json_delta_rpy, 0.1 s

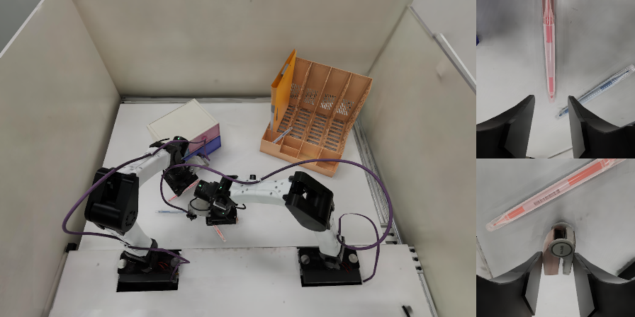R 149 38 36, -1 15 -99, 100 8 0, 33. L 260 234 53, 6 -9 -99, -80 -60 1, 41. Camera -171 22 969, 52 -2 -85, -2 -100 1

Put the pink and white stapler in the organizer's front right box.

{"right": {"position": {"x": 9.7, "y": -14.4, "z": 6.7}, "rotation": {"roll": -0.3, "pitch": -0.9, "yaw": -0.8}, "grip": 0.00}, "left": {"grip": 0.45}}
